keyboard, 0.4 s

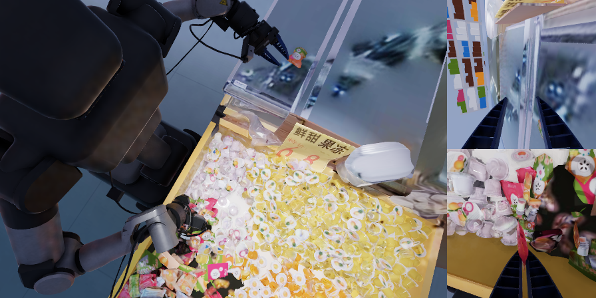R -159 956 39, 10 97 23, -38 25 -89, 5. L 210 689 541, 76 44 -48, -44 89 13, 44. Camera 1081, 0 96 28, 100 0 0

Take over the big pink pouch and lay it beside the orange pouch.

R> d49 r75 s15 k6 q8 l11 x5 L> a25 r11 s106 k7 e14
